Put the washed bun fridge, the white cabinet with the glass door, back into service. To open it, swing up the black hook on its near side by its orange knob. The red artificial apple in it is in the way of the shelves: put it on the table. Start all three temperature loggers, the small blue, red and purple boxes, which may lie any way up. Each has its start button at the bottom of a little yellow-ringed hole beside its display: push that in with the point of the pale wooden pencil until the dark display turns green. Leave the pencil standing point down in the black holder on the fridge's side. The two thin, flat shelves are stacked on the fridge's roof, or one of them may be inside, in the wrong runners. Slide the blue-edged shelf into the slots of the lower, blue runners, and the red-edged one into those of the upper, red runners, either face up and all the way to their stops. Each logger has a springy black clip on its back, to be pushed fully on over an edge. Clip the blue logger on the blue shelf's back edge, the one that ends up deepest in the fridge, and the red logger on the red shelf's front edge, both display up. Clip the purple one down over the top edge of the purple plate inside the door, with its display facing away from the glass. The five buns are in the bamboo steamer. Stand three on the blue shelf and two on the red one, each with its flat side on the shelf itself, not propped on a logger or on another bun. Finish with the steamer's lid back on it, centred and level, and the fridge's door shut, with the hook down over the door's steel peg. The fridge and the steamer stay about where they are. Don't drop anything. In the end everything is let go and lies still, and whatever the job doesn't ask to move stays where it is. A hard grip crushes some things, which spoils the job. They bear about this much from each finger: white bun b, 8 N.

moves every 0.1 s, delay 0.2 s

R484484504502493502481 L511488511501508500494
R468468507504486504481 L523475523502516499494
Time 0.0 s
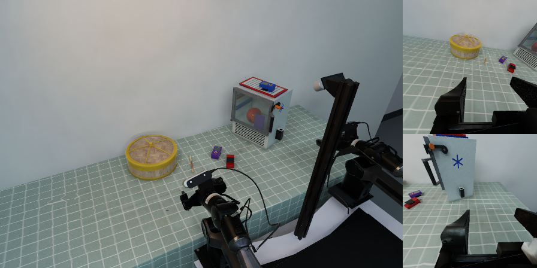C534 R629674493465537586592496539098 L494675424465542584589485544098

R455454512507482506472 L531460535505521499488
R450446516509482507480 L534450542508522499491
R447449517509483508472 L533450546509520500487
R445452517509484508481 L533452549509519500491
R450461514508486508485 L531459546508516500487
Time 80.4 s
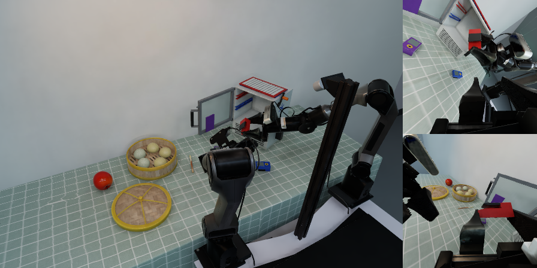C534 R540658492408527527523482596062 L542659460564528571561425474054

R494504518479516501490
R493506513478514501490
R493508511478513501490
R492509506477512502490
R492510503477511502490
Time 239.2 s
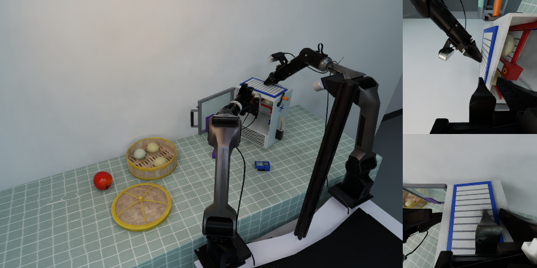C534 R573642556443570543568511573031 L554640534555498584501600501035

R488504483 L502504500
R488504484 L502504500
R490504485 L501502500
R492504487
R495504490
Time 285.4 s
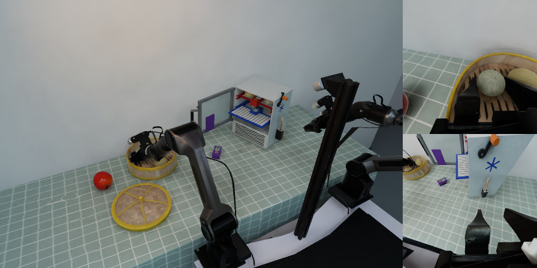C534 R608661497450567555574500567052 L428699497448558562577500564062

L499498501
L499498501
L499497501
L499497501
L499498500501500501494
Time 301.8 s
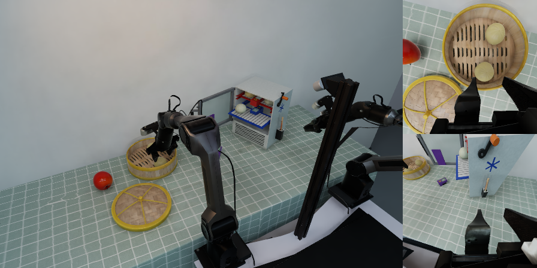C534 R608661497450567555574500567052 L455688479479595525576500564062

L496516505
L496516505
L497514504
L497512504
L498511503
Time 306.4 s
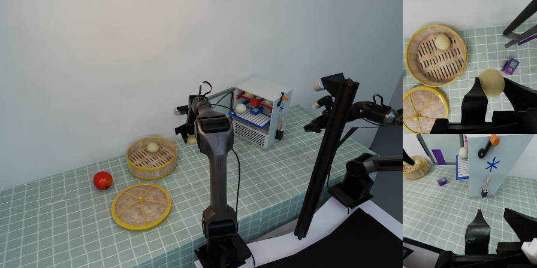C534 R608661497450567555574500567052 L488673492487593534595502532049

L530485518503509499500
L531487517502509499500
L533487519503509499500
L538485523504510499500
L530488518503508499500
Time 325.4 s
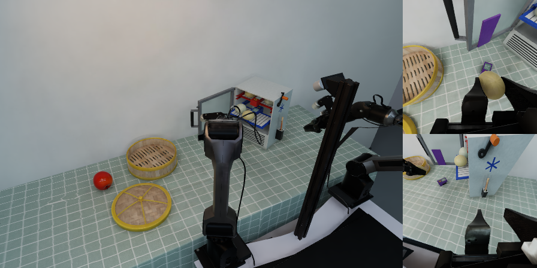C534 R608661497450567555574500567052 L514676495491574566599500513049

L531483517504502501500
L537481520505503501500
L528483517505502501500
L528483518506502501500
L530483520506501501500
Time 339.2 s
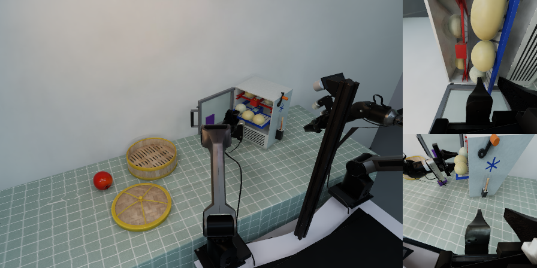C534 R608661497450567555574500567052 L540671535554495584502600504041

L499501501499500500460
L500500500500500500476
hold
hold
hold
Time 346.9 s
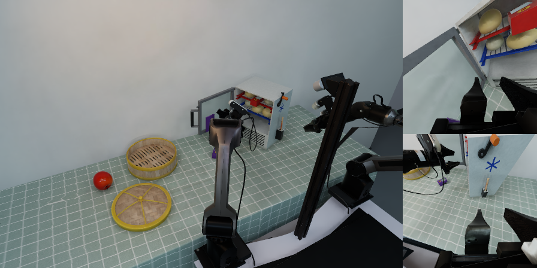C534 R608661497450567555574500567052 L534672536519528594584545470054

L495507488488490480500
L495507487488490480500
L496507487488490479500
L495507486488489479506
L494507486489489480506
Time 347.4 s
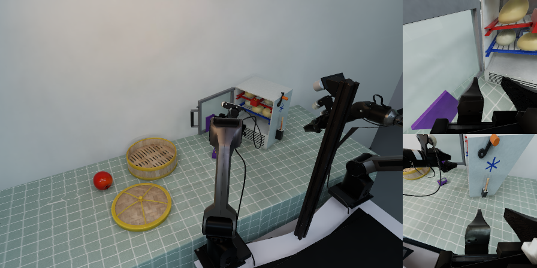C534 R608661497450567555574500567052 L531675532513539591597515480056

L494507486489489480500
L494508486489489480500
L494508486489488480500
L494508486489488481500
L493508486489487481506
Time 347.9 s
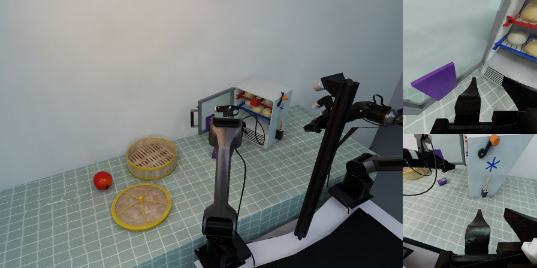C534 R608661497450567555574500567052 L529678527511549587599485496062

L492507486489487481506
L491507485490486481500
L491507485490486481500
L491508485490485481500
L491508485490485481500
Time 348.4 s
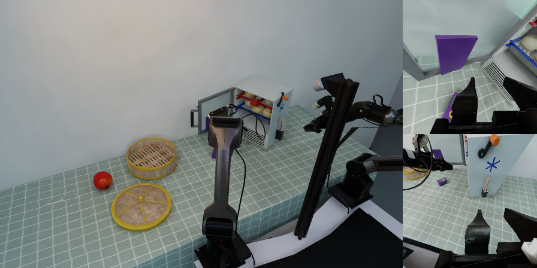C534 R608661497450567555574500567052 L526682522509558581590461518067

L490507485490484482505
L489507485490484483505
L489507485490483484500
L489507485490483485500
L489507485490484486500
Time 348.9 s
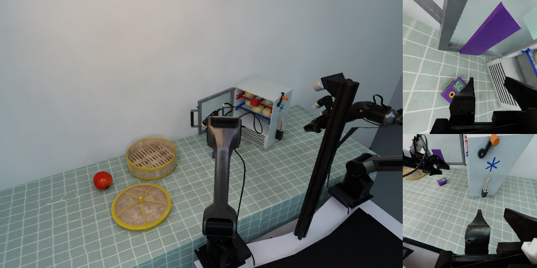C534 R608661497450567555574500567052 L522685518507566575570443543071

L488506485491484486500
L488506485491483485507
L488505485491482484507
L489506484491482484500
L489506484491482484500
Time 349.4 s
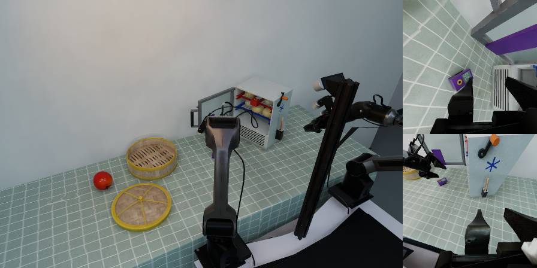C534 R608661497450567555574500567052 L518688513504574567544438565078

L490505484492482485500
L491506484491482484500
L492505484491482484500
L493505484491483484500
L495503485492483484500
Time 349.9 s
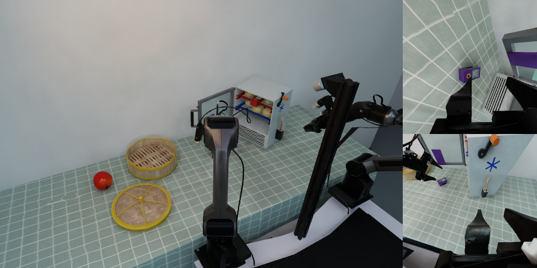C534 R608661497450567555574500567052 L514690508504580560511440579078

L495502486492483484500
L496501487492483483500
L496501487492483483500
L497499489493482483500
L498498490493483484500
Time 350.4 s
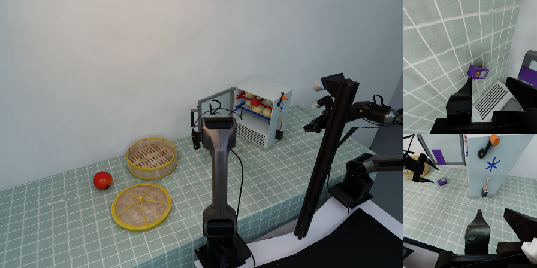C534 R608661497450567555574500567052 L512693502508585552477451584078

L499496490493483483500
L499496490493483483500
L499495491493483483500
L499495491493483483500
L499494492494483483500
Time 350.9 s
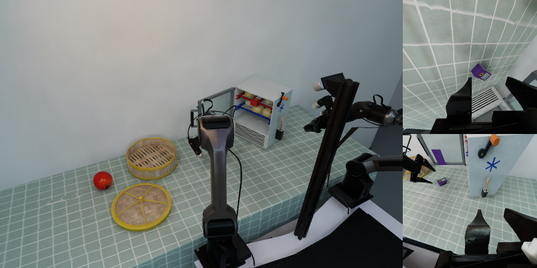C534 R608661497450567555574500567052 L510693499515588546446468578078

L500494492494483483500
L500493494494483482500
L500492494493483482500
L503498498495488487500
L506504500497494492500
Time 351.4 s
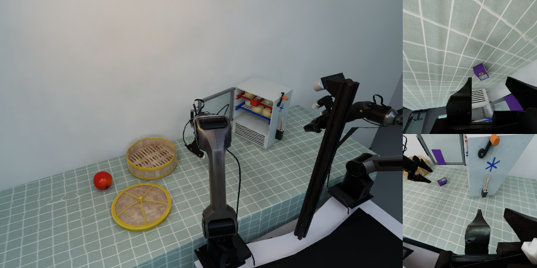C534 R608661497450567555574500567052 L509691497523587544423489562078

L507508502498498495500
L507510502498499496500
L506509503499499497500
L506508503
L506508504500499498500
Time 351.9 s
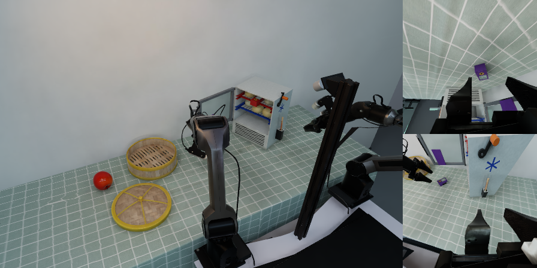C534 R608661497450567555574500567052 L510693497527587542418498557078

L506506504
L505504503
L504502502
L504501501
L504501501
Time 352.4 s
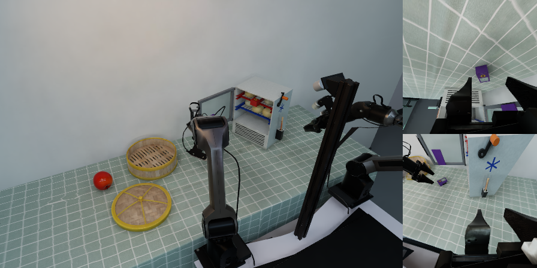C534 R608661497450567555574500567052 L511695498527586543417499555078

L504501501
L503501500
hold
hold
hold
hold
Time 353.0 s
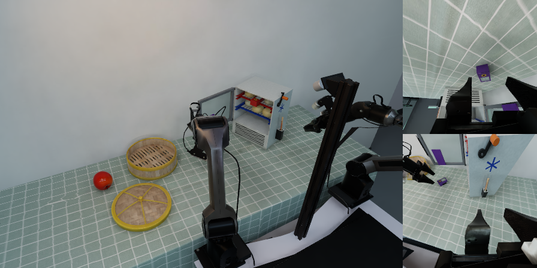C534 R608661497450567555574500567052 L511695499528586543417499555078

L504508504499497500500
L508515507499494499500
L508514508499494499500
L506513508500495500500
L504511507500496500500
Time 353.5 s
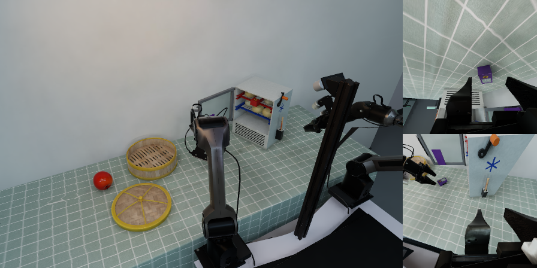C534 R608661497450567555574500567052 L514699500526586543415499553078

L503510507500497500500
L502507505
L501505505
L501504506
L501505506
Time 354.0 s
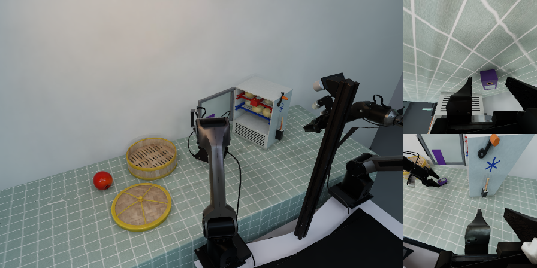C534 R608661497450567555574500567052 L515704502525587543414499551078

L502506506
L501504504
L501502503
L500500503
L500500503
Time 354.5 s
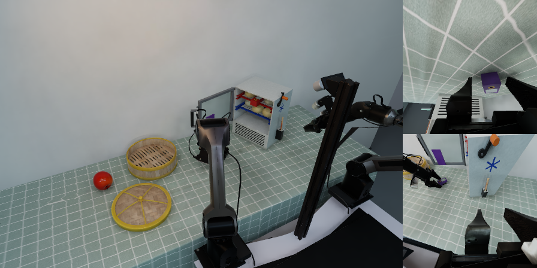C534 R608661497450567555574500567052 L516706503525587543413500550078

L500499503
L500499502
L500498502
L500498502501500500460
L500498501501500500460
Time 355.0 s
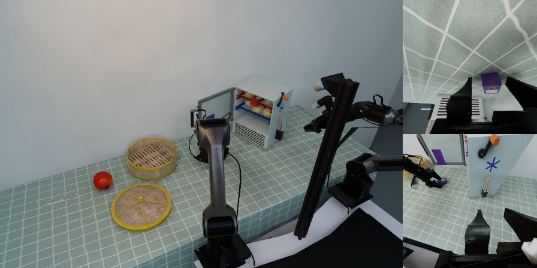C534 R608661497450567555574500567052 L516706504525587543413500550078

L500499501501500500460
L500499500500500500460
L500500500500500500462
L500500500500500500462
L500500499500500500462
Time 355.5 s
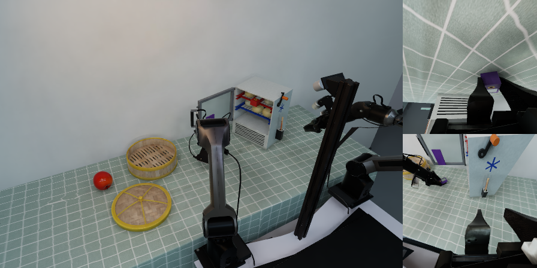C534 R608661497450567555574500567052 L516706504525586544413499550039

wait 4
L500500500500500500540
L500500499500500500540
L500500499500500500534
L500500499500500500514
hold
hold
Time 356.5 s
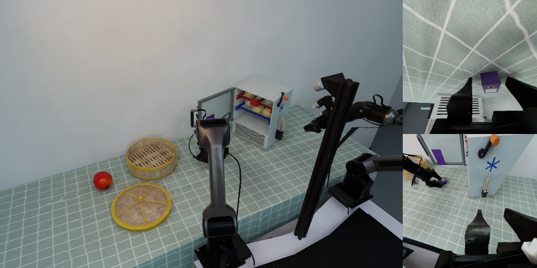C534 R608661497450567555574500567052 L516706504525586544413499549078

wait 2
L496491496
L493484492
L492478490
L491478488
L492481486498501500505
L492483485497503500505
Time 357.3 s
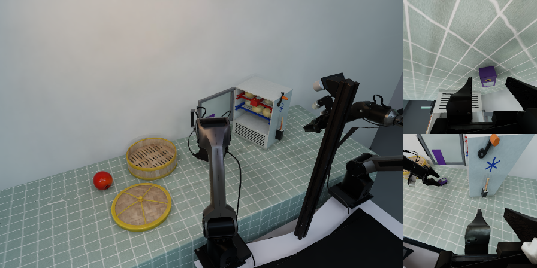C534 R608661497450567555574500567052 L514700503524585547413498550078

L494491490497509500500
L495498494497515500500
L496500498498513500500
L498502499499507500500
L500503499
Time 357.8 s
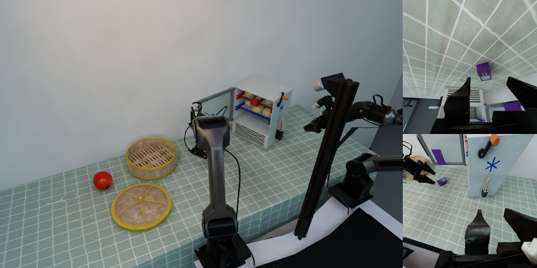C534 R608661497450567555574500567052 L512695500529586543420497559082

L500503499
L500503499
L500503499
L500503499
hold
hold
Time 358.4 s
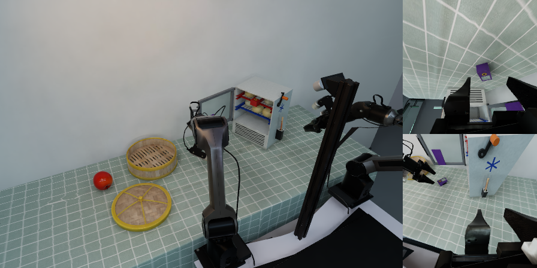C534 R608661497450567555574500567052 L512696499530586541420498561082

hold
hold
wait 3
L504507503
L507513507
L506511506
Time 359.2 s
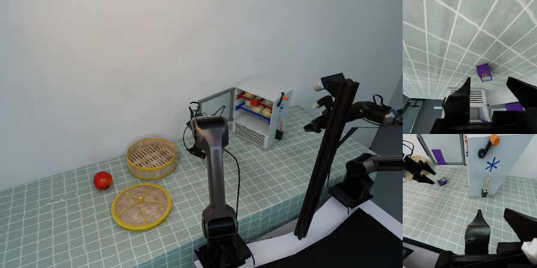C534 R608661497450567555574500567052 L512696499530586541420499561082

L506511507
L506510509
L506510510
L504507508
L503505507
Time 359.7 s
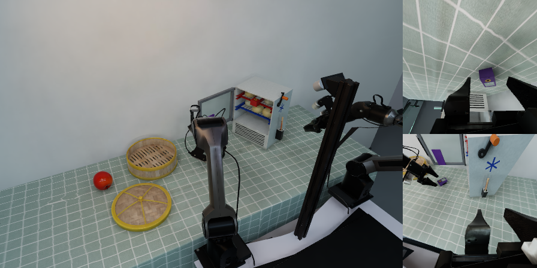C534 R608661497450567555574500567052 L514702501531587539421501561082

L503505507
L504506507
L504507507
L504505507
L503504506
